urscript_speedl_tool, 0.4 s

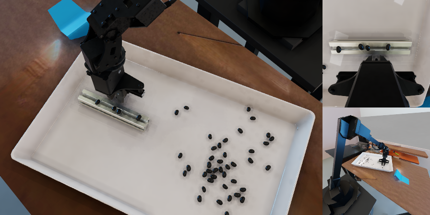R -73 516 300, 1 100 1, -90 1 43, 13. Camera 533, 0 89 47, 100 0 0

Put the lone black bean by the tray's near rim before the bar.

speedl(in_tool([-0.080, -0.002, -0.032, -0.01, 0.02, -0.39]), a=5)
rq_move(140)
